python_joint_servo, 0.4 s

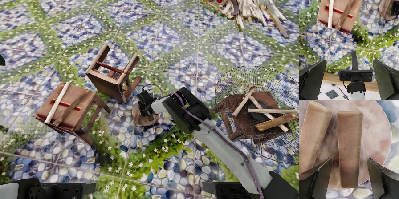R joints 39 183 119 -1 11 22, 420 0 45, 45 12 -88, 25 -97 0, 65. L joints 12 86 110 -87 5 9, 276 360 666, 46 1 -89, 3 -100 0, 87. Camera 67 1 875, 47 0 -88, 0 -100 0
right.servo_j([0.674, 3.193, 2.079, -0.012, 0.193, 0.377])
right.gripper.move(0.065)
left.servo_j([0.202, 1.497, 1.913, -1.516, 0.079, 0.154])
left.gripper.move(0.087)

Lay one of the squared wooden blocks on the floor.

right.servo_j([0.674, 3.193, 2.079, -0.012, 0.196, 0.377])
right.gripper.move(0.018)
left.servo_j([0.136, 1.459, 1.738, -1.396, 0.054, 0.107])
left.gripper.move(0.064)
